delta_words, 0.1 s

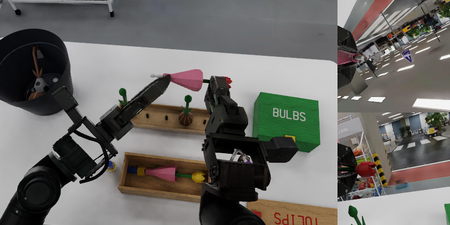R 100 583 357, -8 35 94, -23 91 -35, 8. L -6 558 346, 75 -16 65, 24 -84 -48, 17. Camera 831, 0 90 43, 100 0 0

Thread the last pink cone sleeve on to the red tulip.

R right 0 close 4 L right 6 down 1 tipaway 0 close 17
